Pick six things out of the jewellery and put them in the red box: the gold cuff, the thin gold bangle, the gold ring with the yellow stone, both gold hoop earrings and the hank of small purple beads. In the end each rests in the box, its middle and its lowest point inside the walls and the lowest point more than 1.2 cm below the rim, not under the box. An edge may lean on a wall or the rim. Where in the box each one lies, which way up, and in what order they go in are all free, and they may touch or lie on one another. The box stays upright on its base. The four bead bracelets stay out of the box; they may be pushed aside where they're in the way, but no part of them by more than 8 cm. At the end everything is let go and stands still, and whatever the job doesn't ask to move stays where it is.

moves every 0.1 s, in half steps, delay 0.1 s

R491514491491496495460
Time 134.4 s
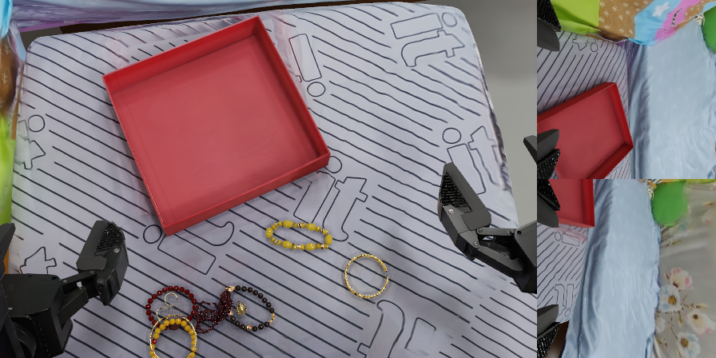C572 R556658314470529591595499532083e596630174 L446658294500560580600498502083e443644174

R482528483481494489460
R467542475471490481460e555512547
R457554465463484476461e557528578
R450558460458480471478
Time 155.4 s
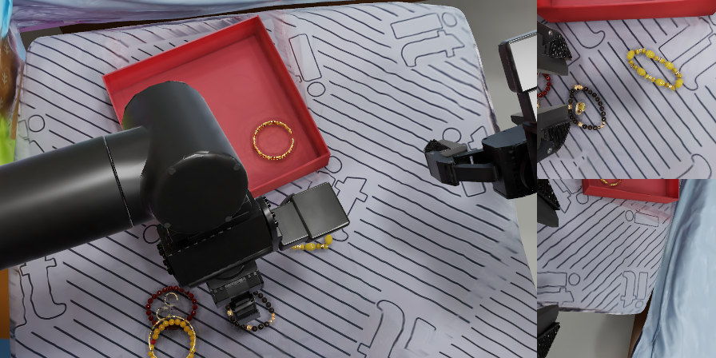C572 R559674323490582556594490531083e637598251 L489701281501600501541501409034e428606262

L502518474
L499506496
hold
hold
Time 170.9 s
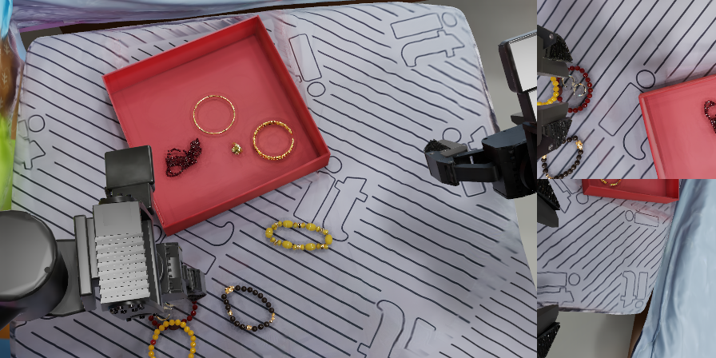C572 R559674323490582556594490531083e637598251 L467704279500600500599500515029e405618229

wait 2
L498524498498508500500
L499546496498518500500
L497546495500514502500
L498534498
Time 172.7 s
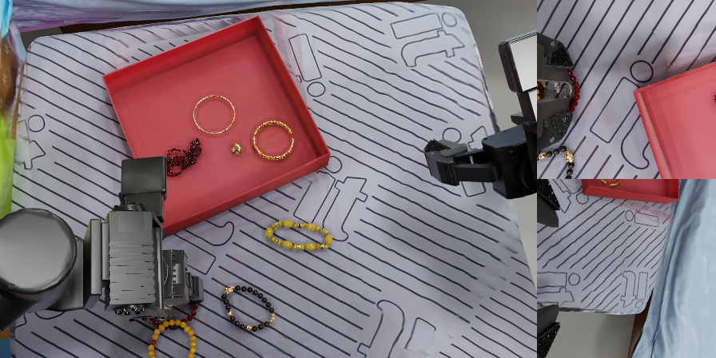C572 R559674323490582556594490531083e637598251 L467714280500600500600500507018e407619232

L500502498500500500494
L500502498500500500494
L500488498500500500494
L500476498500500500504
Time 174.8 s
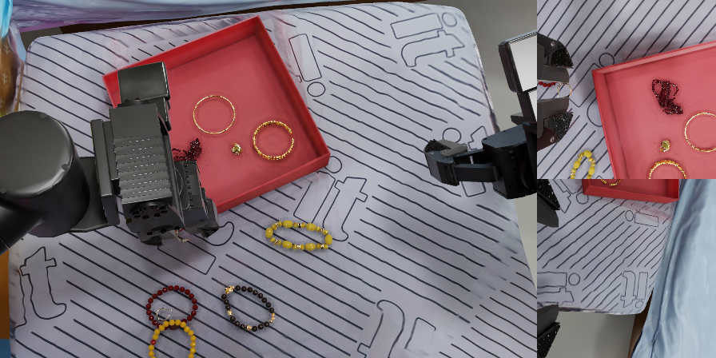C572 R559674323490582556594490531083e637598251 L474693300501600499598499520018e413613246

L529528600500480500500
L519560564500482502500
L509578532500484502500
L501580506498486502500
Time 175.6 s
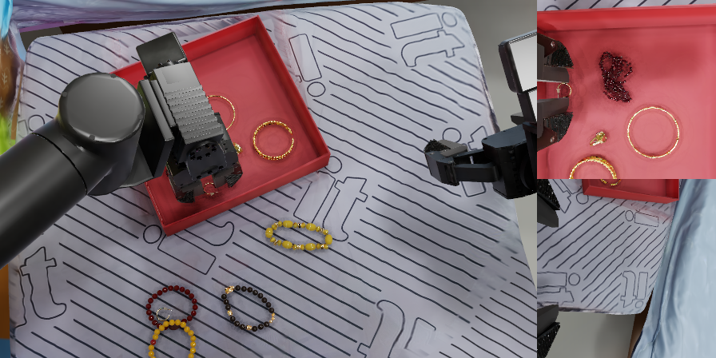C572 R559674323490582556594490531083e637598251 L479711317501600500592499540018e430617256

L498508498498500502513
L498504498498500500510
hold
hold
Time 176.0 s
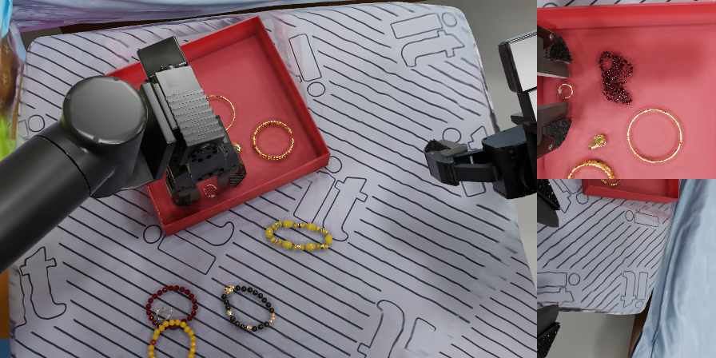C572 R559674323490582556594490531083e637598251 L479713317500600500591500540029e431617257

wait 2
L500480500500508500500
L500460500500516500500
L499428504502528500494
L500408502502536500494
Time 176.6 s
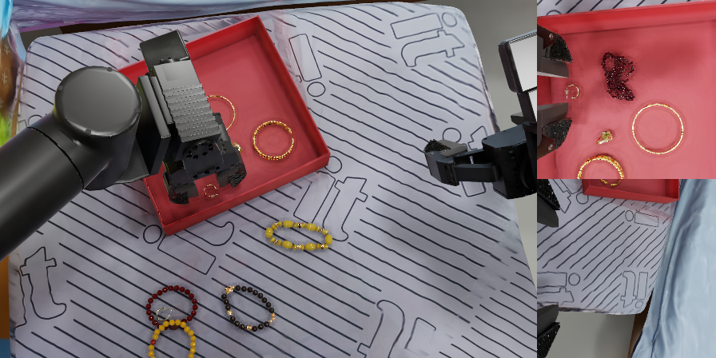C572 R559674323490582556594490531083e637598251 L479706316500600499596500530029e428613257

L491402480502540500488
L480406457502544500488
L469444424502544500489
L466476406502544500494
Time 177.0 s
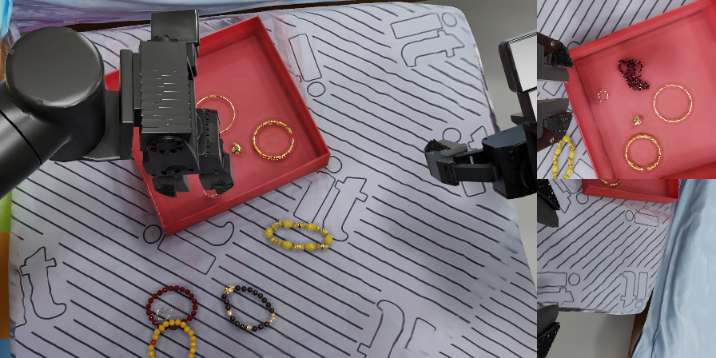C572 R559674323490582556594490531083e637598251 L477690309500600500600500503017e420607256

L462504391500546502500e438482454
L464516389500546500500e445484453
L464528403500542502500
L470540417500538502500
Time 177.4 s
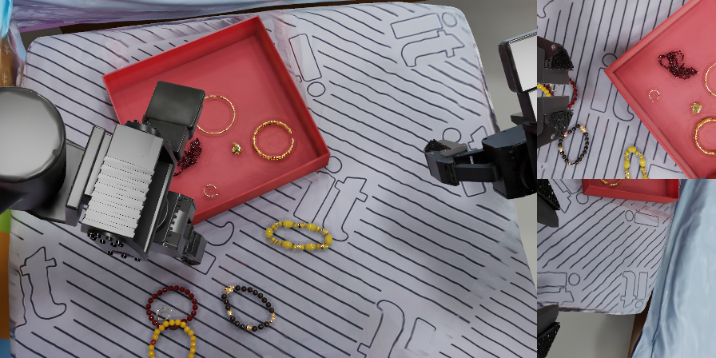C572 R559674323490582556594490531083e637598251 L469690289500600501596500471013e408604247

L482546432498532500500
L486544449498526500500
L491530468500516500500
L495520477498510500500
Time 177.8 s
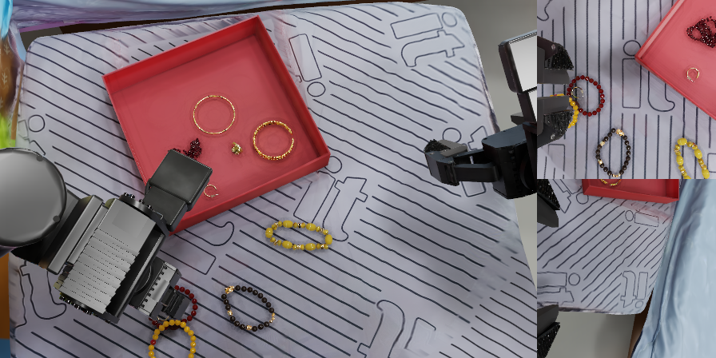C572 R559674323490582556594490531083e637598251 L465698277500600500587500451013e405606242

L500510490
L501504496
hold
hold
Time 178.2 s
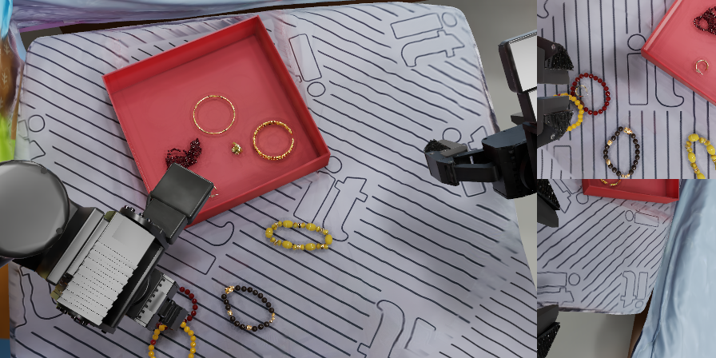C572 R559674323490582556594490531083e637598251 L464700275500600500586500449013e405607242

hold
L507522507
L513540518
L512546516
L508544511
L504538503
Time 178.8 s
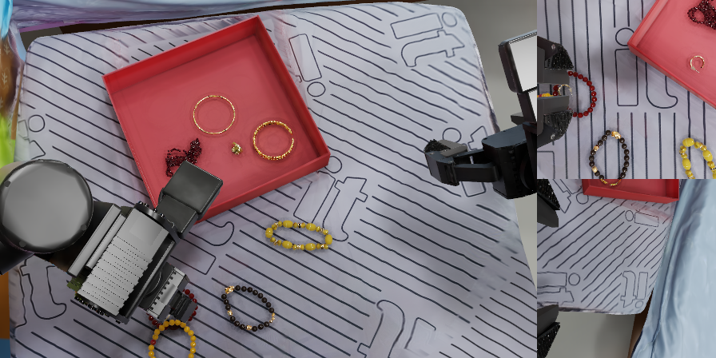C572 R559674323490582556594490531083e637598251 L467709279500600500585500448013e409610244

L502532498
L500522498
L502514498
L502508500
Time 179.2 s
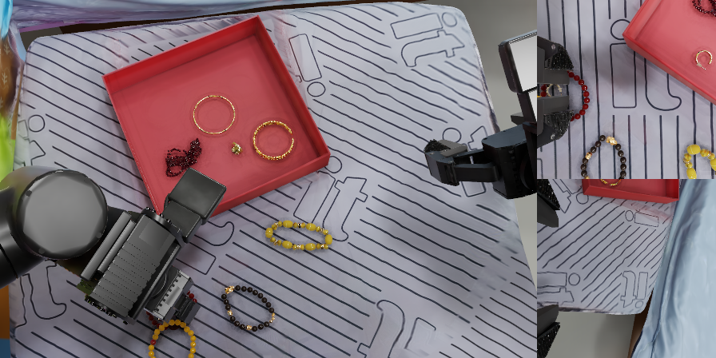C572 R559674323490582556594490531083e637598251 L467713278500600500585500448013e410612244

L500504500
L498502498500500500516
L497502495500500500516
L492502487500500500512
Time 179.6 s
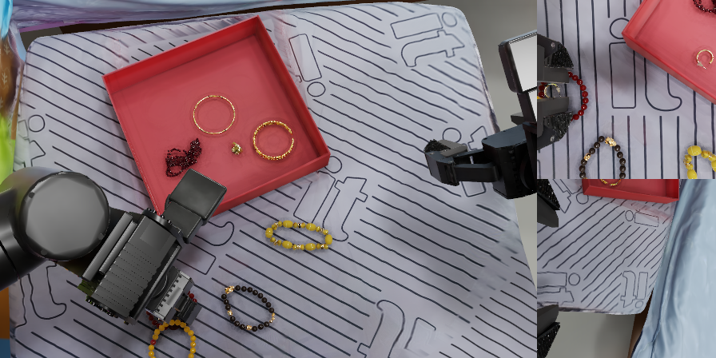C572 R559674323490582556594490531083e637598251 L466714278500600500585500448024e410613243

L489502478500500500505
L491502480
L494502487
L497500495502500500494
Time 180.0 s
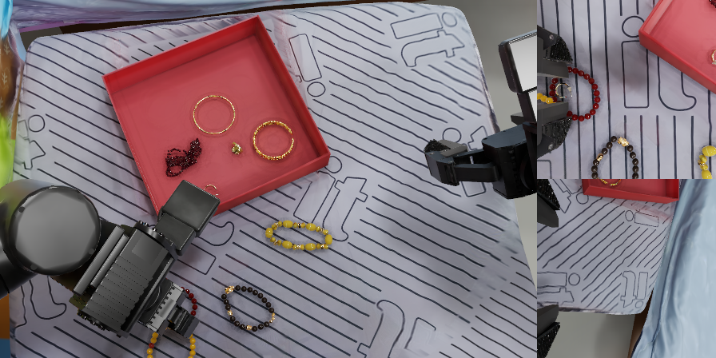C572 R559674323490582556594490531083e637598251 L465714275500600499585499448028e408612241

L498500500502500500494
L500500500500500500488
L500500500500500500488
L500500500500500500488
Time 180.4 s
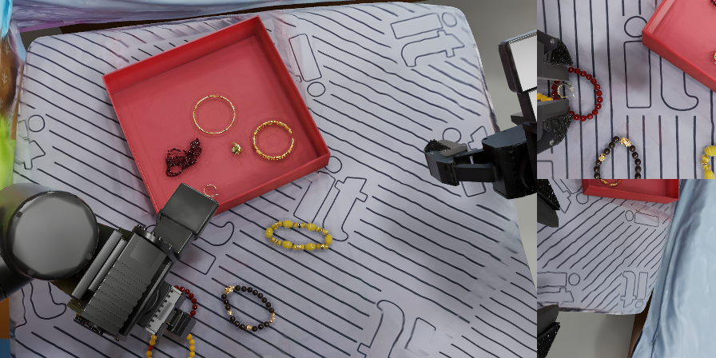C572 R559674323490582556594490531083e637598251 L465714275500600500585500448018e408612241

L500500500500500500490
L500500500500500500494
L500500500500500500494
L500488500500500500494
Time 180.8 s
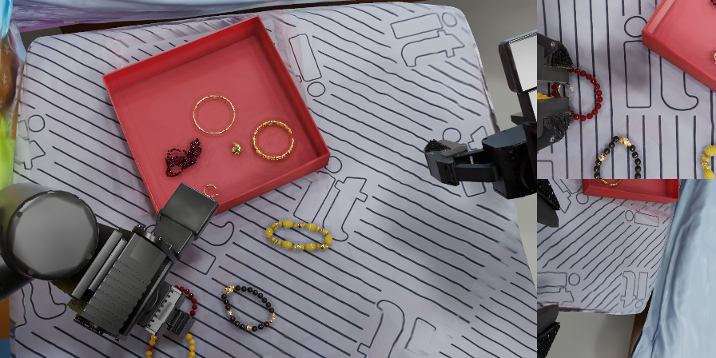C572 R559674323490582556594490531083e637598251 L465714275500600500585500448017e408612241

L500476500500500500504
L499452506
L500434512e488484498
L503436521e493486503
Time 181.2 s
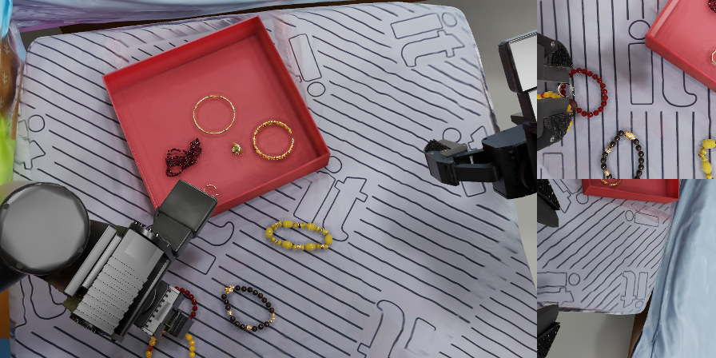C572 R559674323490582556594490531083e637598251 L464706274500600499585500448017e407610241

L507446521
L502470514
L500488510
hold
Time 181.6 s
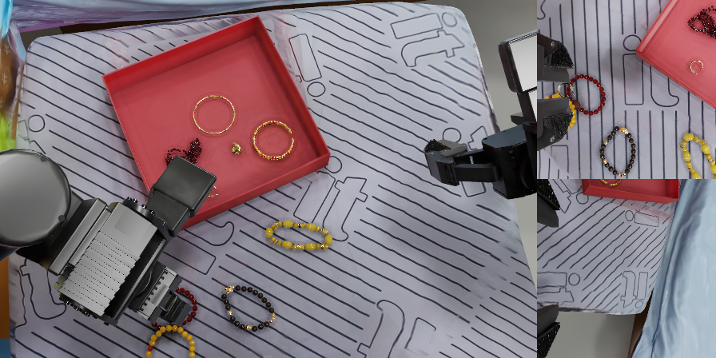C572 R559674323490582556594490531083e637598251 L465699277500600499586499448017e406608242

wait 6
L498496524502500500500
L499492546506500501500
L497484583510498500500
L496480605510498500500
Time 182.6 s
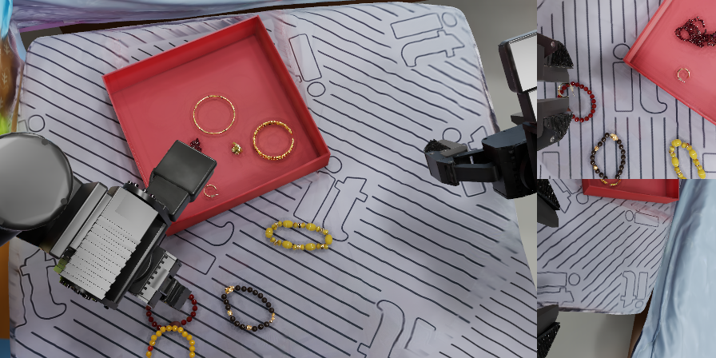C572 R559674323490582556594490531083e637598251 L465698283500600502585501448017e408607245

L492480628512498500500
L495482635512500500500
L493488639514498500500
L495492639514498500500
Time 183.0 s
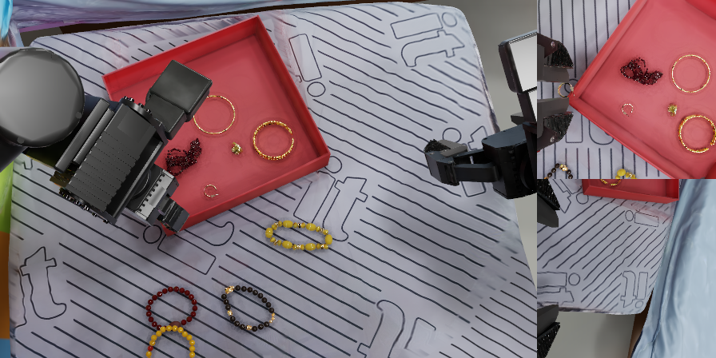C572 R559674323490582556594490531083e637598251 L464695309500599510585505448017e417604255

L493502637514500502500
L493508635514500502500
L491538612512498502500
L490562592512498502500
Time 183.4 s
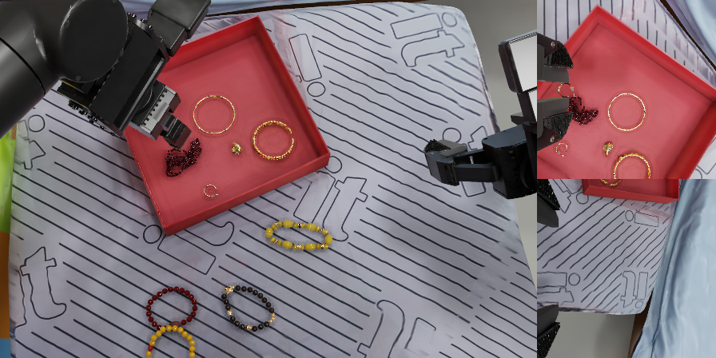C572 R559674323490582556594490531083e637598251 L464697336501598520586509449017e430600265

L491572555508500501500
L493568531506500501500
L494552513
L497534506
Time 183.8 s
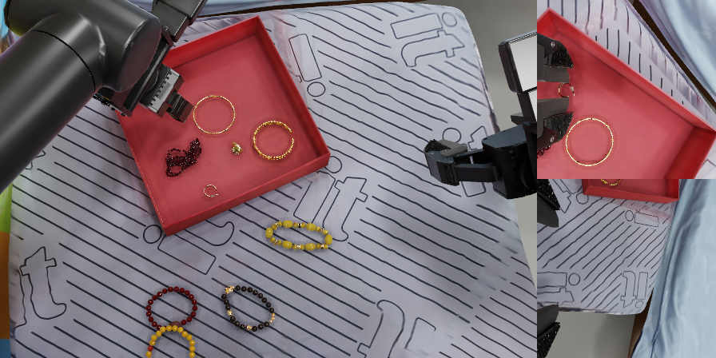C572 R559674323490582556594490531083e637598251 L463709348501597526586513450017e442603269

L497516504502500502514
L498510498502500502513
L501506496500500500510
L501504496
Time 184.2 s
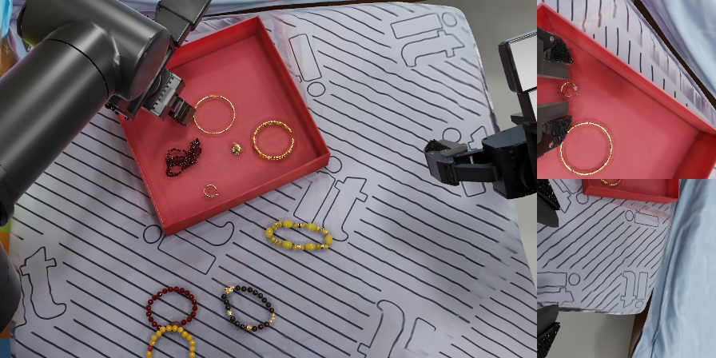C572 R559674323490582556594490531083e637598251 L462711349499596527586514450027e445604269

L500504498
L500504498
L500504498
hold
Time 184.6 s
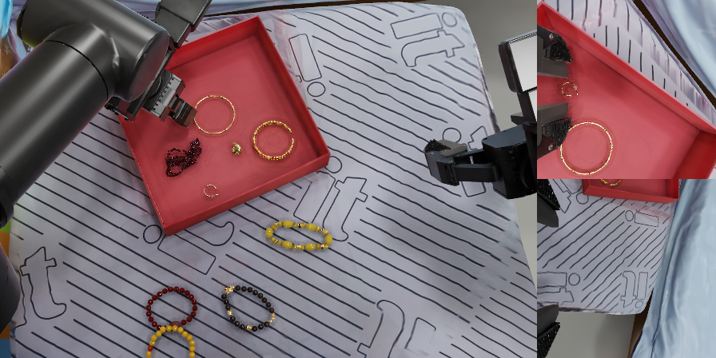C572 R559674323490582556594490531083e637598251 L462712349500596527586514450029e444604269

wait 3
L500478500502496498500
L500456500505492497500
L498420502511486496540
L499394504515482494540
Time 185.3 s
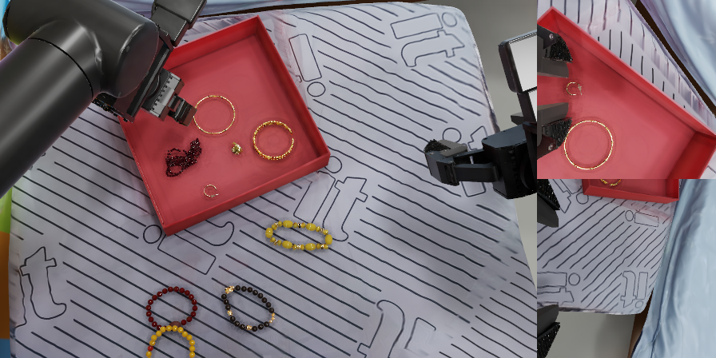C572 R559674323490582556594490531083e637598251 L462706348499596529588515455034e438604267

L489390478515480492540
L477396450515478492526
L461432413516476490515e391546396
L455456396518478491507e396552375
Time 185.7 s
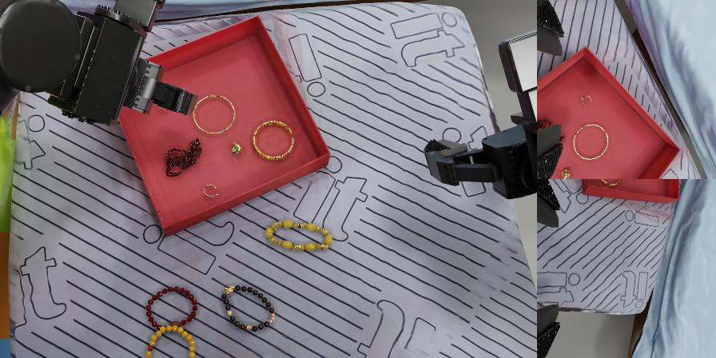C572 R559674323490582556594490531083e637598251 L458685342497591540594516471078e418604256

L450476381515478492500
L449474385515478492500
L452476391513478494500
L455478398511480496500
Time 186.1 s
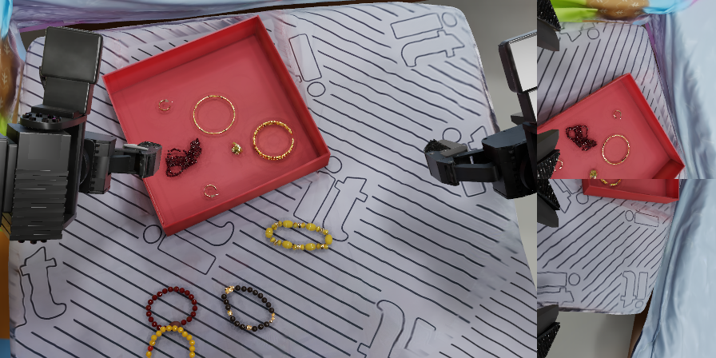C572 R559674323490582556594490531083e637598251 L448678320494586551599513490083e399608230

L466482418509486495500
L468486432509488497500
L480490457506492499500
L488496470502496500500
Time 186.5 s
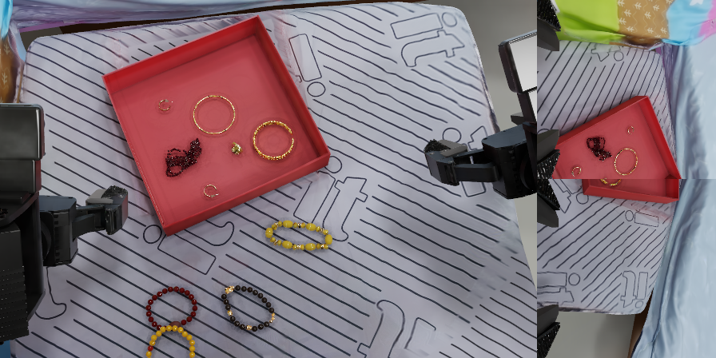C572 R559674323490582556594490531083e637598251 L440674305491582556599510501083e390602212

L496496487
L499498496
hold
hold
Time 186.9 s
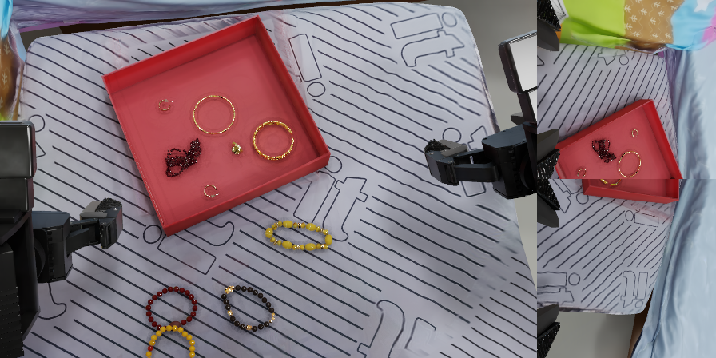C572 R559674323490582556594490531083e637598251 L439674302490582556599510503083e389600209

hold
hold
hold
hold
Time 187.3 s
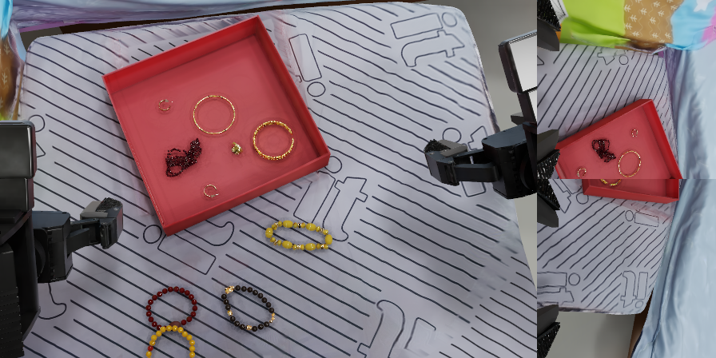C572 R559674323490582556594490531083e637598251 L440674303490582556599510503083e389600209

hold
hold
hold
hold
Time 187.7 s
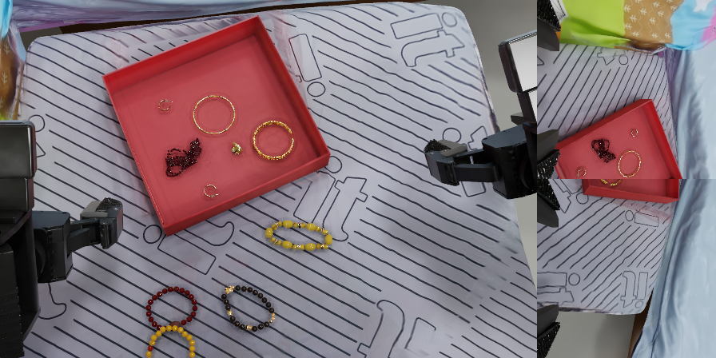C572 R559674323490582556594490531083e637598251 L440674303490582556599510503083e389600209

hold
hold
hold
hold
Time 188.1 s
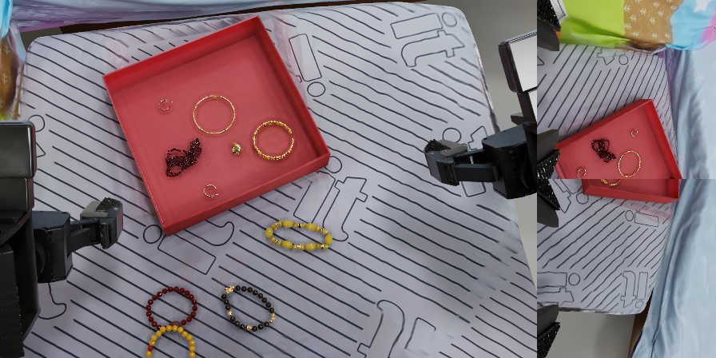C572 R559674323490582556594490531083e637598251 L440674303490582556599510503083e389600209

done
